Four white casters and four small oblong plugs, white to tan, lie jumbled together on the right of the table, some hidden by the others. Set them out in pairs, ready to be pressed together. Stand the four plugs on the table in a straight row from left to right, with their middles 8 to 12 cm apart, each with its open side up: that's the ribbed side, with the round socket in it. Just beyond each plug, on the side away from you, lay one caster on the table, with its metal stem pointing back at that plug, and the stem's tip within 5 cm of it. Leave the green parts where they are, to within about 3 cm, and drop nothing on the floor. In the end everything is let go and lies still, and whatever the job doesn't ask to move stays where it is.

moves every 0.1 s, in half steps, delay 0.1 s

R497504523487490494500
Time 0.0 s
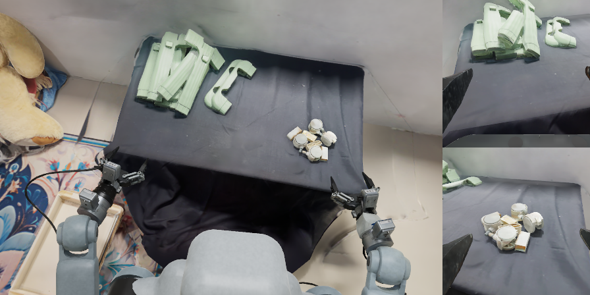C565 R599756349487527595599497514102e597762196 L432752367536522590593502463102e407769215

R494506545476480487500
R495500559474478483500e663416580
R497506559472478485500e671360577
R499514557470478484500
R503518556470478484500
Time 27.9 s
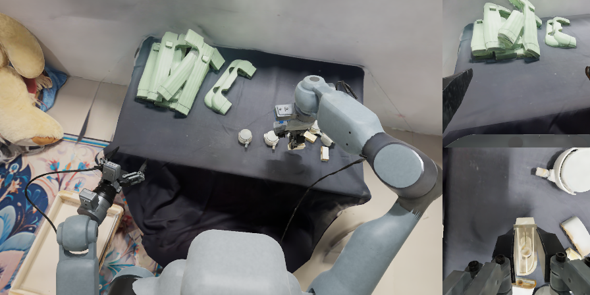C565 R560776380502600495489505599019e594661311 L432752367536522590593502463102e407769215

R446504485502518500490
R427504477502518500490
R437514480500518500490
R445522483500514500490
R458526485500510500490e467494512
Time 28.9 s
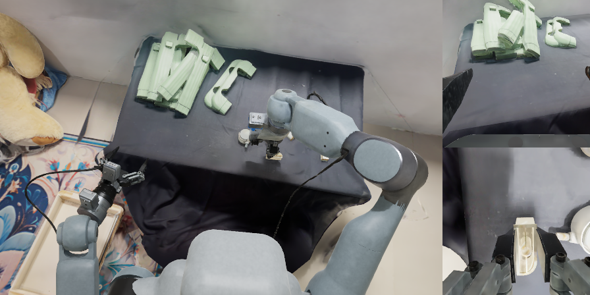C565 R543784375502600495508504600019e585660314 L432752367536522590593502463102e407769215

R498516500e476490505
R504512503
R504512503
R500514502
R500514500
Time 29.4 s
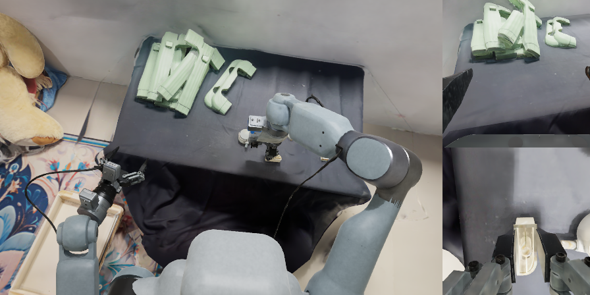C565 R543787374502600495508504600019e583660316 L432752367536522590593502463102e407769215

R498506502500502500514e488494502
R498502502500502500514e488492500
R503498506502500500511
R502498504
hold
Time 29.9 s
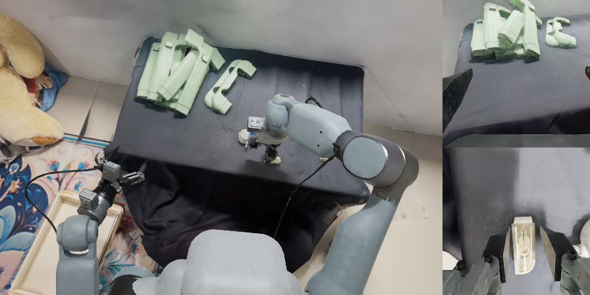C565 R543788375501600495509504600032e581659315 L432752367536522590593502463102e407769215

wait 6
R500474502
R500448502
R521432507501500492505
R542434511500500484505
R560462514499502478511
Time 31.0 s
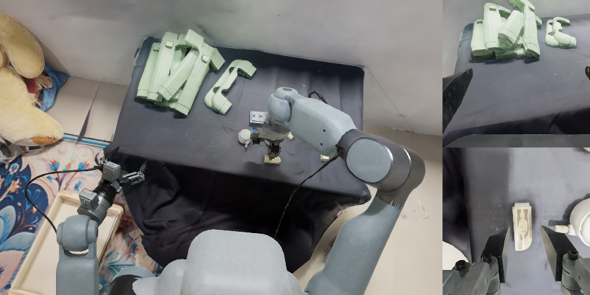C565 R547777375507600495508505600035e580655313 L432752367536522590593502463102e407769215

R571490517501502476509
R564504510499502480506
R562504510497502480510
R568506511497502476508
R562506510499502478506
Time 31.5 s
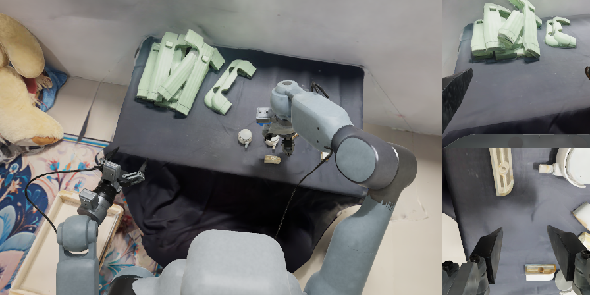C565 R564776378526596494510503599050e574653313 L432752367536522590593502463102e407769215

R562506510499502480510
R564506512497500478509
R560506510497502480506
R533504506498502488500e501514510
R527502505501502490508e507512507
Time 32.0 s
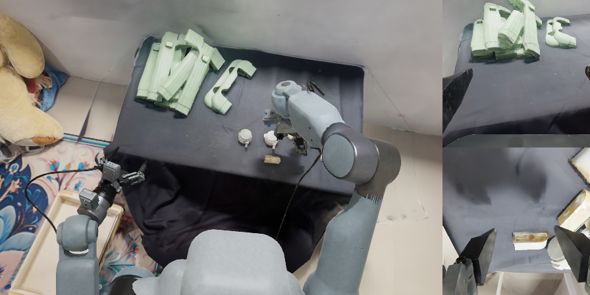C565 R578777380542591493511503599059e569655316 L432752367536522590593502463102e407769215

R525504505499500492508
R527504505499500492506
R523502505499500492500
R519502504499500492500
R516502502499502494500
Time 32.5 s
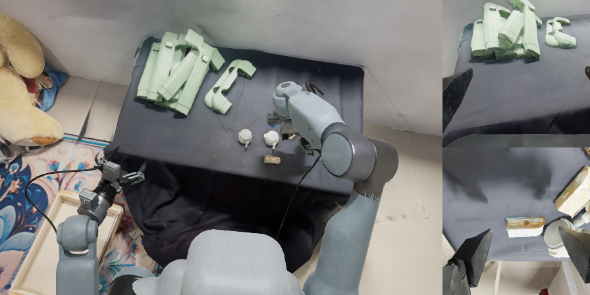C565 R583778382548588493511502599067e569657318 L432752367536522590593502463102e407769215

R516502502499502494500
R515502504
R514502502499500494500e509510505
R510502501e511510505
R498504500
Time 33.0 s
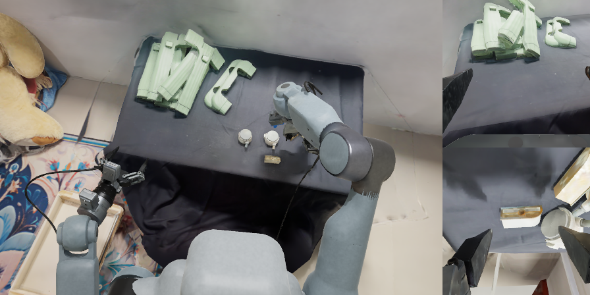C565 R587778382552585492512502599067e569659319 L432752367536522590593502463102e407769215

hold
hold
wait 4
R512524496502498500500
R523550493504496499500
R530560486
